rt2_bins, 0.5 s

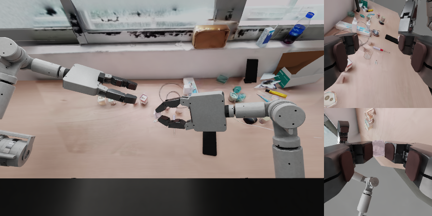R 413 11 183, 19 89 -41, -65 -20 -73, 26. L 516 131 210, -3 -92 -40, -95 -10 29, 101. Base. Head 0 58. Camera 65 -1 797, 53 0 -85, 0 -100 0

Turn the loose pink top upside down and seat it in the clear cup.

0 136 125 140 154 121 129 191 119 112 136 102 132 131 3 128 128 128 128 128
